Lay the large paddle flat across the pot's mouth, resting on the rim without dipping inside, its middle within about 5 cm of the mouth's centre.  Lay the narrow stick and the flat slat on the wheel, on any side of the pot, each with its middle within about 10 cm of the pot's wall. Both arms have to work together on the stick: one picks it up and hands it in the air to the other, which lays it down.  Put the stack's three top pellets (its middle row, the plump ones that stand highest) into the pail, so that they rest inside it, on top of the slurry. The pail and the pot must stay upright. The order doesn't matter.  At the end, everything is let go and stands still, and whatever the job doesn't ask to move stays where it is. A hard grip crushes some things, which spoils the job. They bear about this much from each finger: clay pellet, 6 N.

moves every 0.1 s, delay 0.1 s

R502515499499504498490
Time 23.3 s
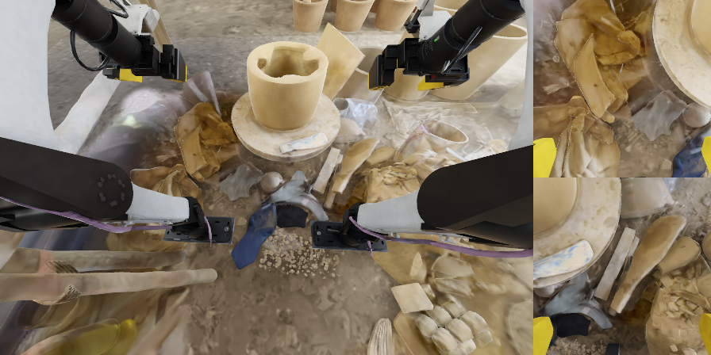C562 R572570341503591542600499496094 L437566349501587549600501495095

R504530498499507496490
R505536498499509494495
R505533501502511492500
R507529505504512491500
R509532505504513491500
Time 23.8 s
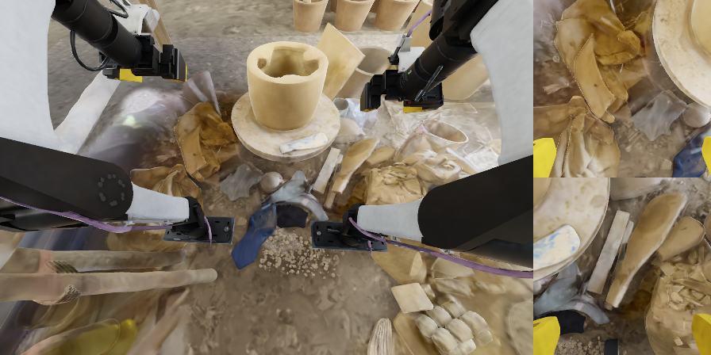C562 R573585338509594534599494489085 L437566349501587549600501495095

R511534505504514490500
R511534506504514490500
R510533506504514490500
R511532506504515490500
R511533506504515490500
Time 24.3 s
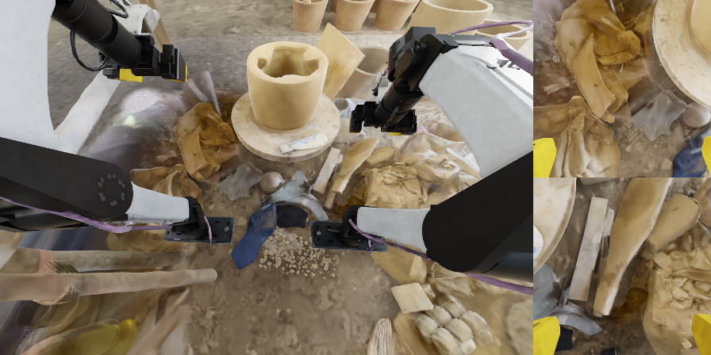C562 R574603337523593528596484477085 L437566349501587549600501495095

R511534506503515490500
R511537506502515491500
R510538506501514491500
R510535505502514491500
R508523506503511492500
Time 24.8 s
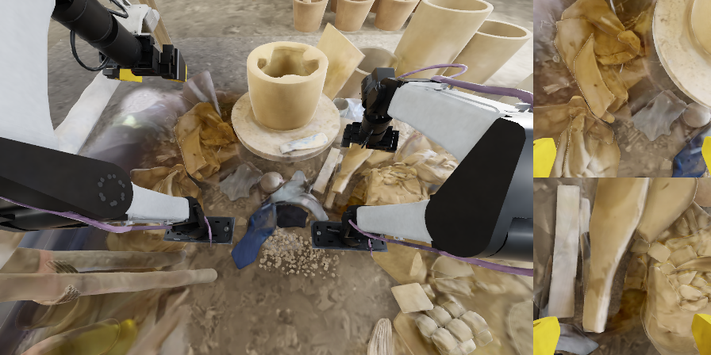C562 R577620335535591520589474464085 L437566349501587549600501495095

R508518506503510493500
R507514506503508494500
R506516503502507494500
R505515501501506495500
R504511501501505495500
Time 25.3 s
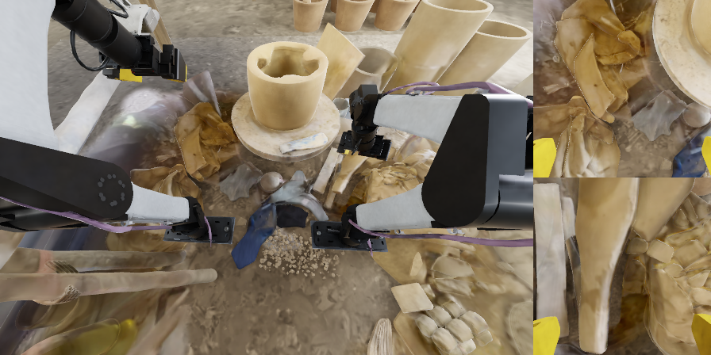C562 R578629336542589516584469455085 L437566349501587549600501495095

R504509502501505496500
R503508501500504496500
R503508500499504496500
R503509499499504496500
R503506498499503496500
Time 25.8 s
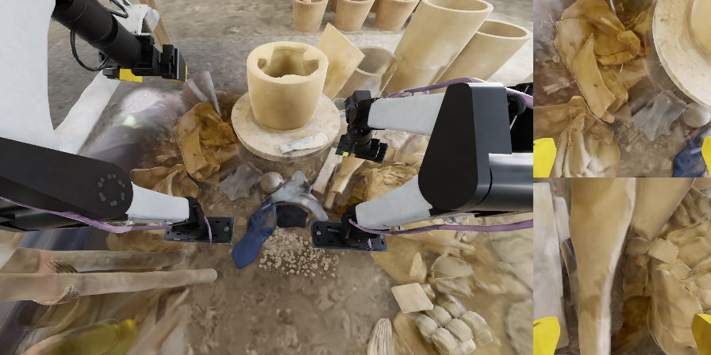C562 R579633337544589514581467452085 L437566349501587549600501495095

R503504498500502497500
R502502498500502497500
R502501499500501497500
R502500498499501497500
R502500498499501497500
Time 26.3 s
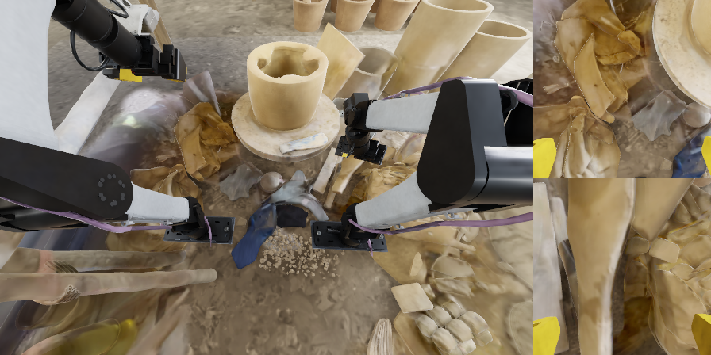C562 R579634337545588514580467450085 L437566349501587549600501495095

R502501497499501497500
R502501498
R502501498
R501500499
hold
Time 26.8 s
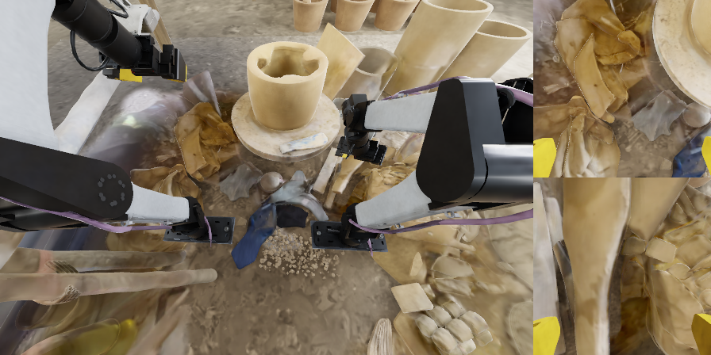C562 R580634336547587513579465450085 L437566349501587549600501495095

hold
hold
hold
R501515503
R503529506
R504537508
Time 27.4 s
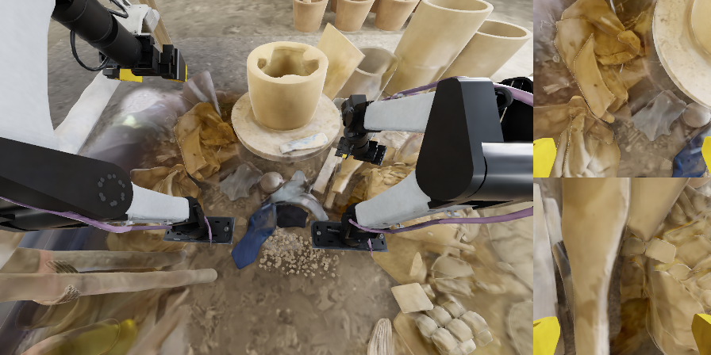C562 R580636336548587512579464450085 L437566349501587549600501495095

R505539513501499501500
R506537519504499501500
R507536521505499501500
R505526517505499501500
R504521516505498501500
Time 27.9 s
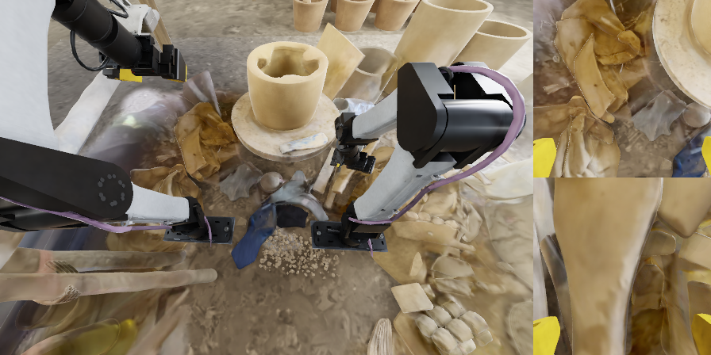C562 R581653337548587508579462451085 L437566349501587549600501495095

R504518516505498501500
R505519513503499501500
R505518510
R504514509
R504510510503499501500
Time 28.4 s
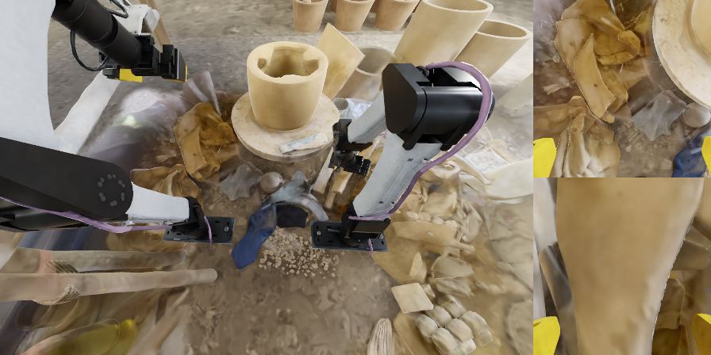C562 R582661340548587510579462451085 L437566349501587549600501495095

R503509510503499501500
R504509509
R504509507
R504509507
R503507507
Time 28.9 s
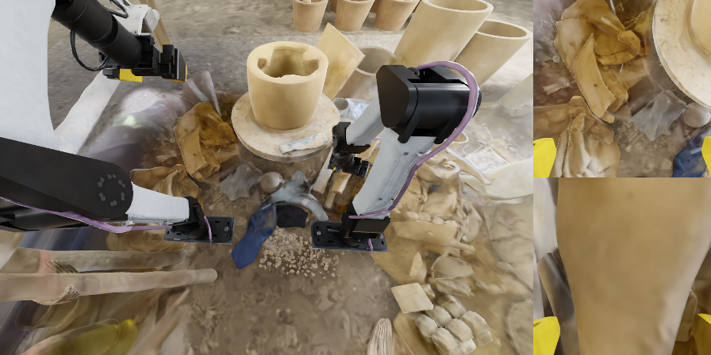C562 R582664341548587512579463451085 L437566349501587549600501495095

R502504506
R502502506
R502500506501499502460
R502501505501499502460
R502501505501499502460
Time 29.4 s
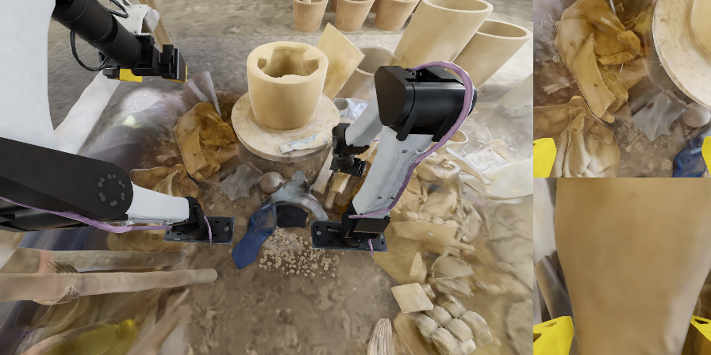C562 R583665341549586512578462450066 L437566349501587549600501495095

R500501506501499502460
R500501506501499502460
R500501506501499502460
R500501506
R500501506
R500501506
R500501506
R500501506
R500501506
R500501506
R500501506
R500489504
R500477502502498501490
R500464499503498501490
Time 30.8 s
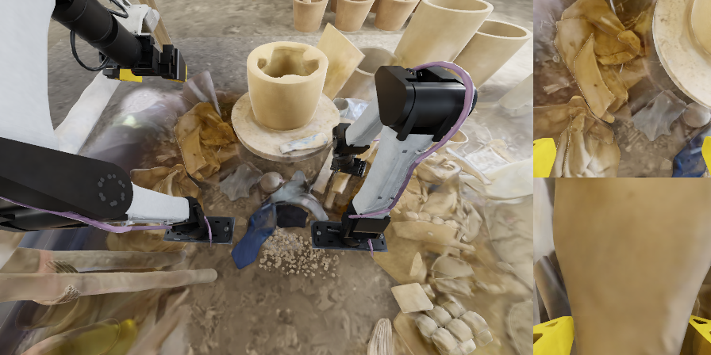C562 R583665341548587511579463451065 L437566349501587549600501495095

R500453497504498499490
R501447496505499497490
R503448494504500496490
R502450491503499497490
R502451491503499497490
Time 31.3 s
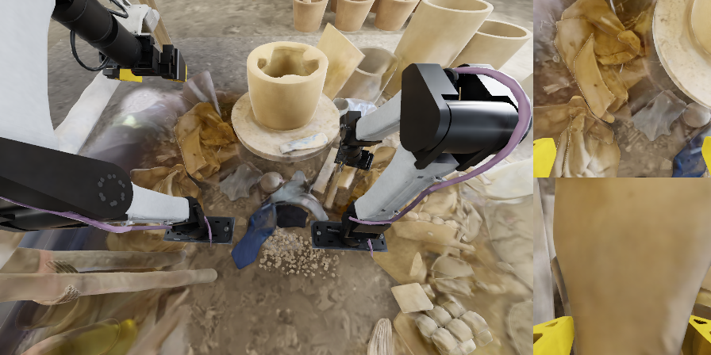C562 R582650341546587516581466452065 L437566349501587549600501495095

R502449495504498498490
R501448500506497499490
R501446506508496501490
R500444512510495502490
R499443515511494503490
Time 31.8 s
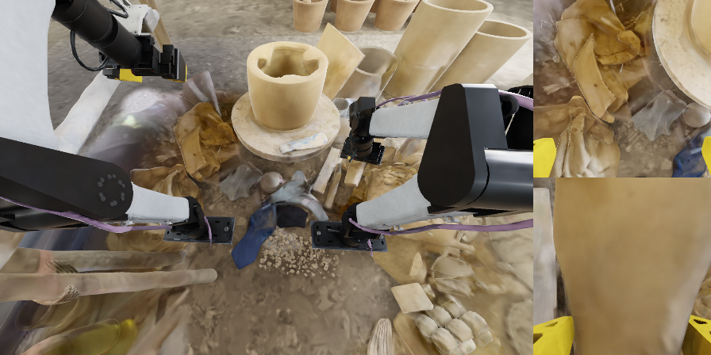C562 R582634338544588521583469455065 L437566349501587549600501495095

R498443517511492504490
R497443517512492505490
R496443517512491505490
R495442518513491506490
R495441518513491506490
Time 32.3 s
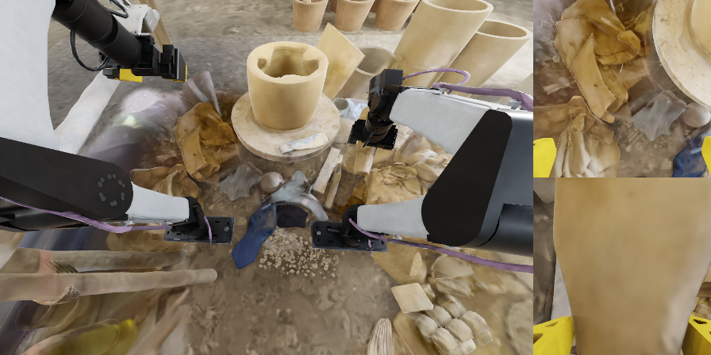C562 R581618342535589531589479460065 L437566349501587549600501495095

R495440519514491507490
R494439519514491507490
R491439519515490507490
R489439520515490508490
R485440521515489508490
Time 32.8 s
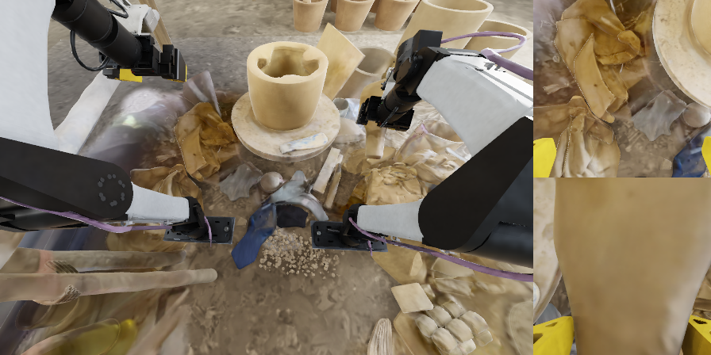C562 R580602347522589540594492467065 L437566349501587549600501495095

R483441523514489509490
R478445526513488509490
R475450527512488510490
R470456527511488510490
R467457528511488510490
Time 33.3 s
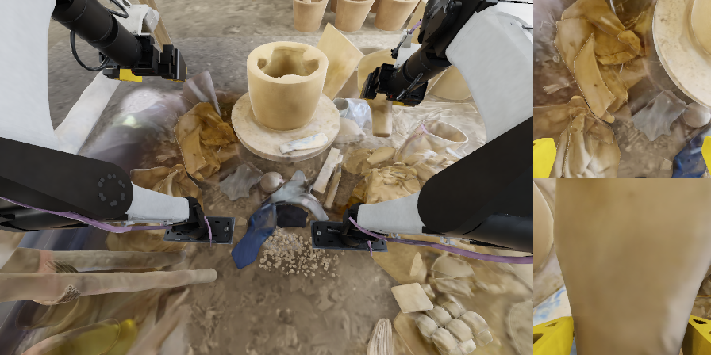C562 R575587354507587549597505476065 L437566349501587549600501495095

R460461531511487509490
R456463532511486509490
R455466532511487510490
R455469532510489510490
R454472533510490509490
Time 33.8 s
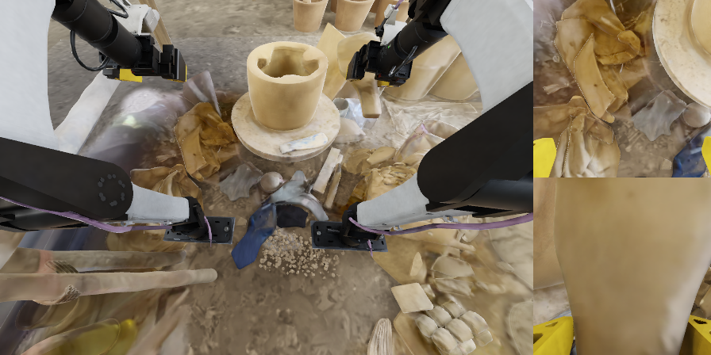C562 R563580364491586551599515492065 L437566349501587549600501495095

R453474532510490509490
R452475532510490509490
R453475533510490509490
R453474534510490509490
R452473534510490509490
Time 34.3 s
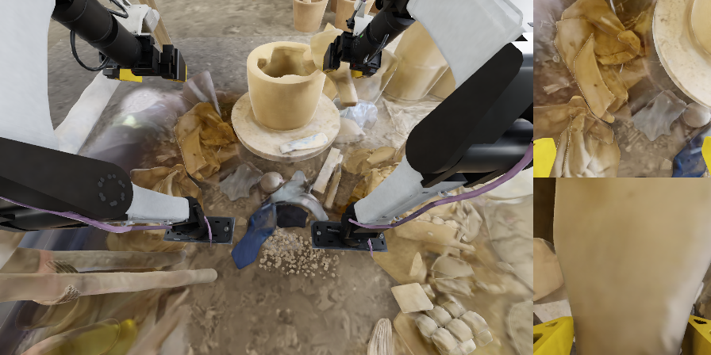C562 R547580373479585548598522503065 L437566349501587549600501495095

R452473533510490510490
R451474531510490510490
R451474530509490510490
R450475530508490510490
R450474530508489510490
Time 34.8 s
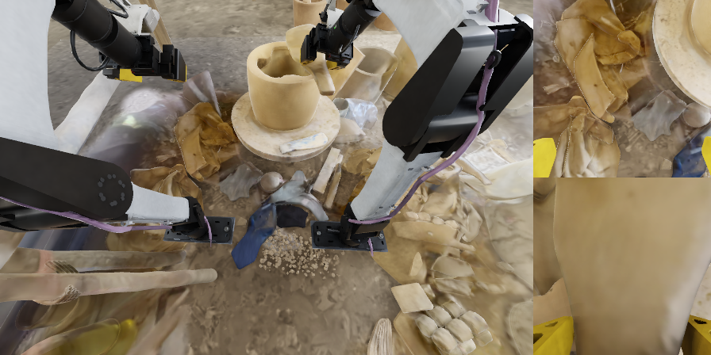C562 R532580385469584545595528514065 L437566349501587549600501495095

R456482527504491509490
R464488522501493508490
R472492517499494507490
R477493511499495506490
R481492506500496506490
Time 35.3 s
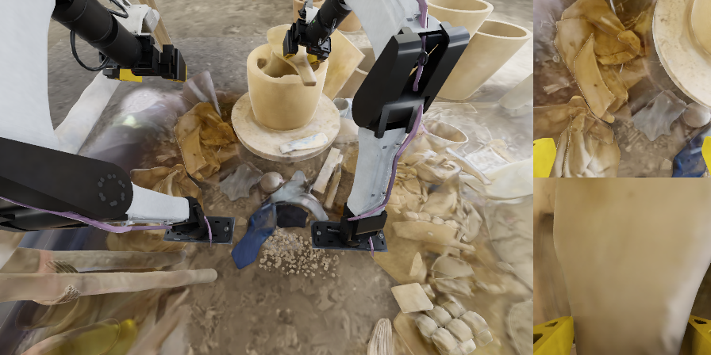C562 R521583395462584539592533520065 L437566349501587549600501495095

R483490502502497506490
R484490500503497506490
R485493501503497505490
R485495501503497505490
R485497502503497505490
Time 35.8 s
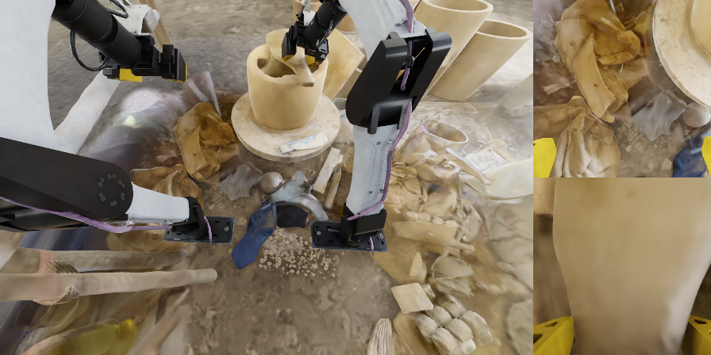C562 R520585396461584537592534519065 L437566349501587549600501495095

R485498501503497505490
R486496501504497504490
R486496501503497504490
R486496501503497504490
R486496501503497504490
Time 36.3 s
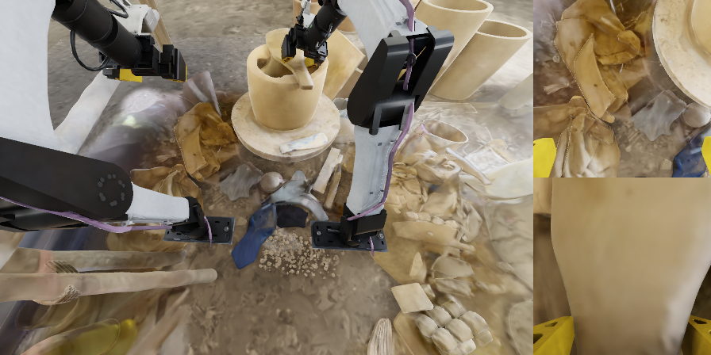C562 R520586396461584537592535519065 L437566349501587549600501495095

R486496501503497504490
R486496501502497504490
R486496501502497504490
R486496501502497504490
R486496501502497504490
R487496501502497504516
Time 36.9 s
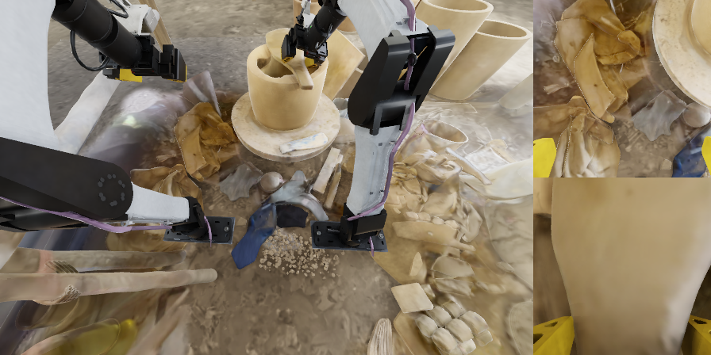C562 R520586396460584537592535519065 L437566349501587549600501495095

R487496501502497504516
R487496501502497504515
R491498499
R493498498
R494498498
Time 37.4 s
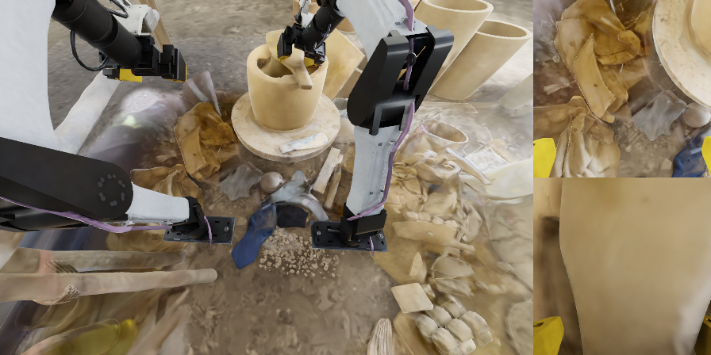C562 R518586397458582538591536521080 L437566349501587549600501495095

R497486495503500502500
R501473492505501502500
R511467482506504500500
R522461473507507498500
R530459469507509497500
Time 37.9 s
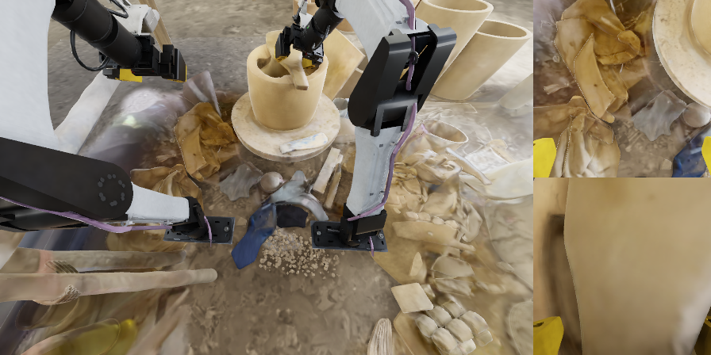C562 R517585395456581538590538522080 L437566349501587549600501495095

R539468469506511494500
R545484471502513491500
R551501471498515489500
R555506471496517488500
R555505469496517488500
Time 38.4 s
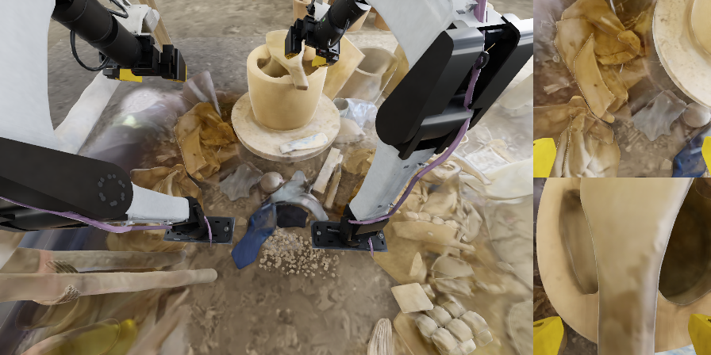C562 R524577382461581543592535518080 L437566349501587549600501495095

R554500468497516488500
R553499466497516488500
R554501463496516488500
R553504461494516488500
R553508461492516488500
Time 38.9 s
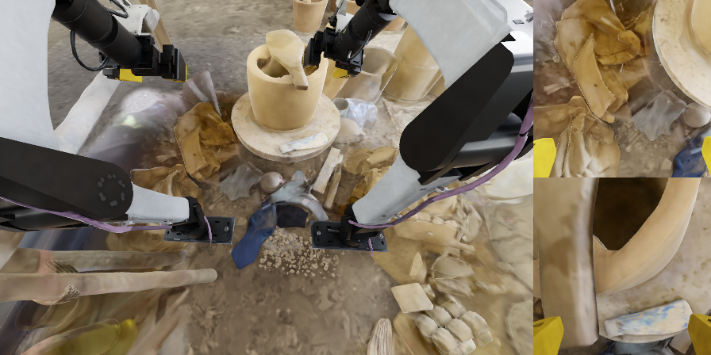C562 R538579371474585545596528504080 L437566349501587549600501495095

R552512460491516488500
R551515459490516489500
R549520459489515489462
R547523461489514489462
R544526462488513490479
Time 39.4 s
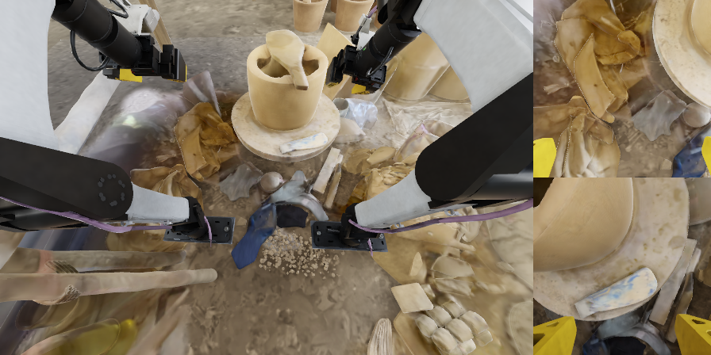C562 R551584359485590541597521490053 L437566349501587549600502495095

R541530466488512490500
R538533469488511491500
R535535471488509491500
R532536477489508492500
R529537482490507492500
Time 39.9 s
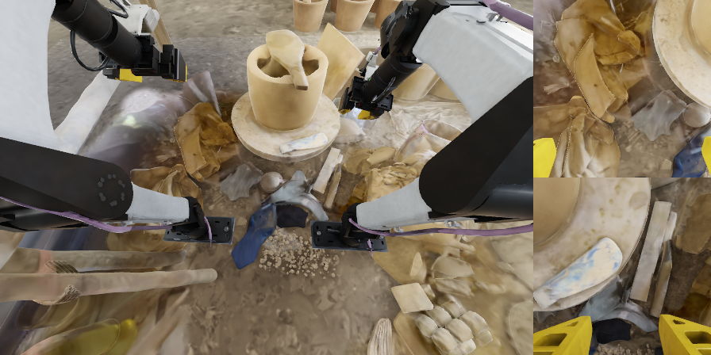C562 R560598349492596528596514477043 L437566349501587549600502495095

R527537485491506493500
R525540488490505493500
R524544489489505494500
R523546490489504494500
R523546489489504494500
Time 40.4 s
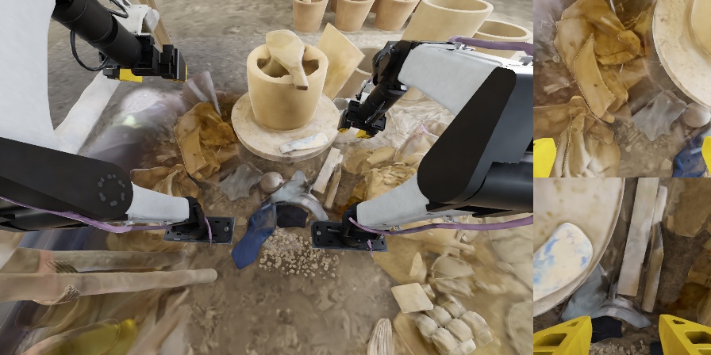C562 R564615345494598518595511471043 L437566349501587549600502495095

R523544490489504494500
R523544490489504494500
R523544489489504494500
R522543488489504495500
R522538488489504495500
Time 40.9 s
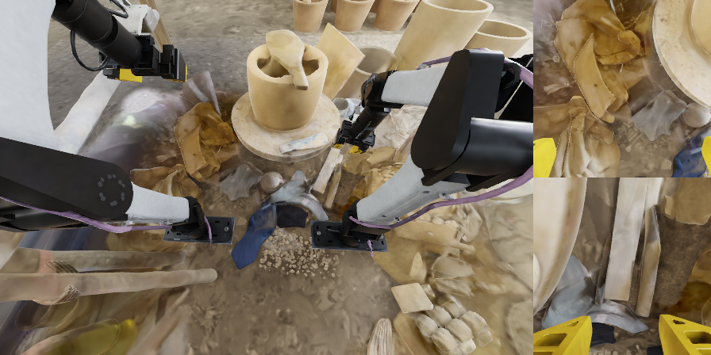C562 R566633344494600507594508468043 L437566349501587549600502495095

R520530489490503495500
R519525488491503494500
R518520487492503494500
R518518485491503495500
R518516485491503495500
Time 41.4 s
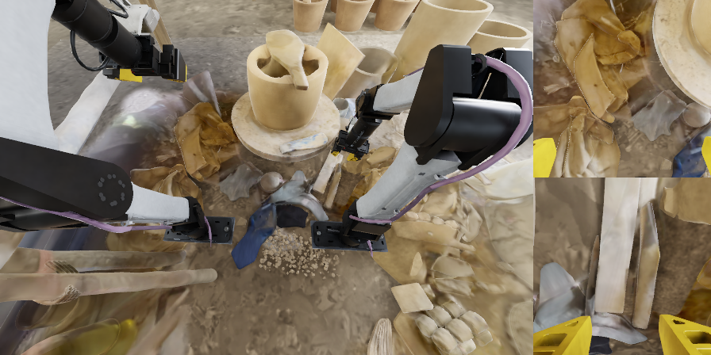C562 R568644344493600502594507466043 L437566349501587549600502495095

R517514484491503495500
R516512484491502495500
R516511483491502495500
R516512482491502495500
R516511482491502495500
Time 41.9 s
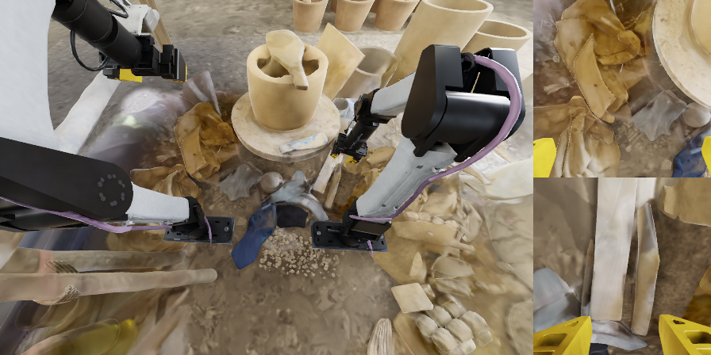C562 R569648344493600500593506465043 L437566349501587549600502495095

R515508482491502495500
R515505483491502495500
R515503482492502495500
R515503483492502495500
R515502483492502495500
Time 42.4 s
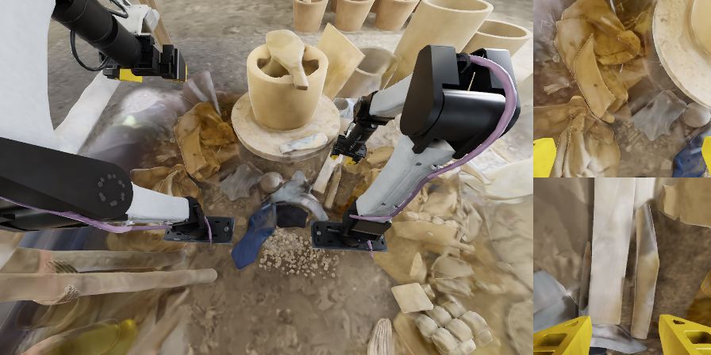C562 R569650344493600499593506464043 L437566349501587549600502495095

R515502482492502495500
R512502483492501496500
R507502486493500497500
R503501491495500499500
R501500496
